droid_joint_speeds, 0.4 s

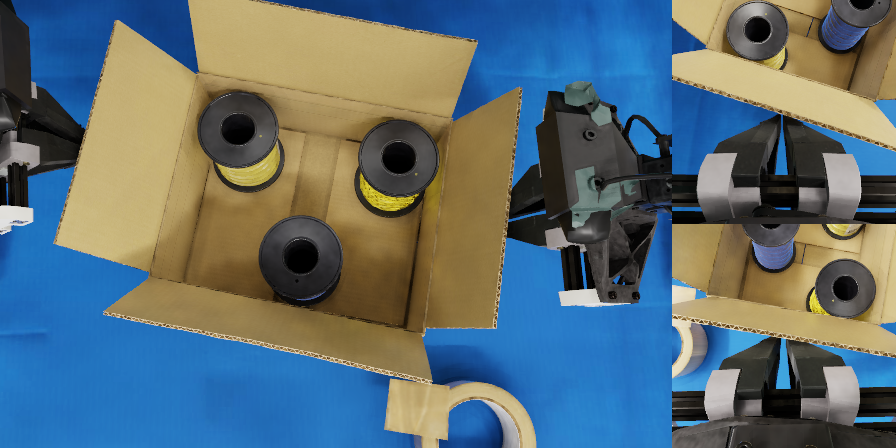R joints 5 -24 44 -3 34 4, -19 -138 174, -1 59 -80, 100 4 1, 0. L joints 9 -41 56 -2 39 1, 39 216 169, 8 -59 -80, -99 -15 2, 0. Camera -134 10 681, 21 -2 -98, 1 -100 2

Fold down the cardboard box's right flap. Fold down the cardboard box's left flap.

[-0.10, 0.36, -0.33, 0.11, -0.04, -0.17, 1.00, -0.15, 0.39, -0.26, 0.16, -0.13, -0.24, 1.00]
